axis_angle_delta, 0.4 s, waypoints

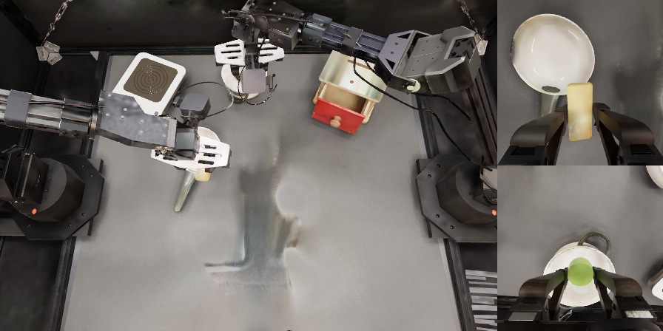R 286 28 80, 6 9 -99, -16 98 8, 30. L 47 118 92, 14 -12 -98, -14 -98 10, 23. Camera -202 1 766, 35 3 -94, 1 -100 -3

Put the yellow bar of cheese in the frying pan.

right position: 0.4 0.3 -1.9; rotation: 0.25 -0.42 0.87 1.8; gripper: 0.0
left position: 4.3 2.7 -2.2; rotation: 0.13 -0.39 -0.91 8.4; gripper: 0.0
